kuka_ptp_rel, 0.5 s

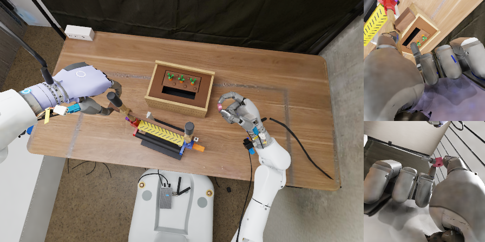R joints -49 -3 17 -93 23 -8 59, 537 -149 351, -17 92 36, -95 -25 20, 17, tips -60 -147 228, -58 -174 229, -30 -142 132, -10 -145 128, 10 -152 121. L joints 20 67 15 -126 11 8 -59, 516 172 368, -1 0 -100, 97 -25 -1, 29, tips -56 153 215, -54 192 217, -24 158 120, -4 160 116, 15 166 107. Camera 337 -46 882, 26 2 -96, 8 -100 0

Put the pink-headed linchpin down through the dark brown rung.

R: PTP_REL {A1 -7.19, A2 1.20, A3 -7.13, A4 -4.11, A5 10.48, A6 2.70, A7 5.65}
R: GRIP(0.0)
L: GRIP(30.4)
